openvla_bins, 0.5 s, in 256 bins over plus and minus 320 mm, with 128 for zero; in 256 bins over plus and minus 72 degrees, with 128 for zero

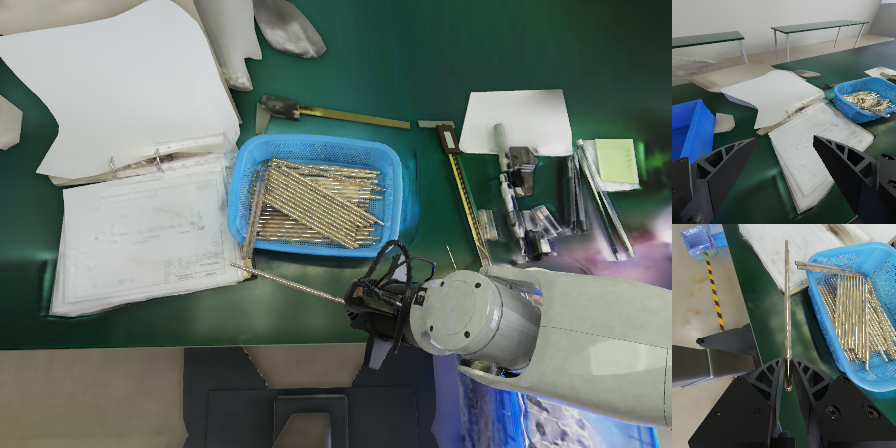R 31 122 635, -49 9 87, 31 -91 27, 7. L -494 34 549, 29 -59 75, 93 37 -6, 80. Camera 769, 0 -26 -96

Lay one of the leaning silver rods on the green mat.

141 141 153 130 123 102 0 128 128 128 128 128 128 255
